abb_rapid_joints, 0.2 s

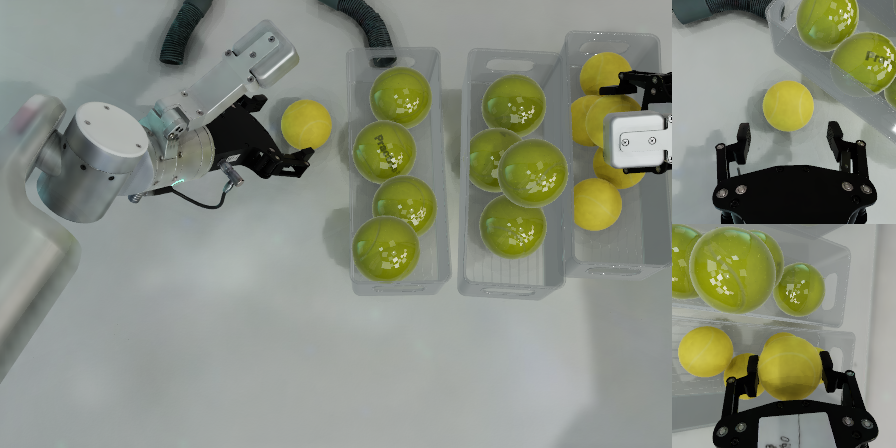R joints 87 39 -103 -44 29 -19 53, 627 -272 114, 37 47 -80, 88 10 46, 54. L joints -73 24 83 -52 -57 35 -27, 642 64 67, 43 -51 -74, -77 -64 -1, 69. Camera 304 -2 867, 28 1 -96, -1 -100 -1
T_ROB_R: MoveAbsJ [87.3,38.9,-103.1,-44.4,28.9,-19.5,52.5], vmax, fine, tool0;
T_ROB_R: g_MoveTo 54.1;
T_ROB_L: MoveAbsJ [-73.0,24.0,82.8,-52.5,-56.8,34.5,-26.9], vmax, fine, tool0;
T_ROB_L: g_MoveTo 69.5;

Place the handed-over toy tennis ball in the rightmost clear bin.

T_ROB_R: MoveAbsJ [86.9,38.6,-103.2,-44.1,28.8,-19.3,52.2], vmax, fine, tool0;
T_ROB_R: g_MoveTo 38.4;
T_ROB_L: MoveAbsJ [-72.8,24.1,82.9,-52.6,-56.7,34.4,-26.8], vmax, fine, tool0;
T_ROB_L: g_MoveTo 69.8;
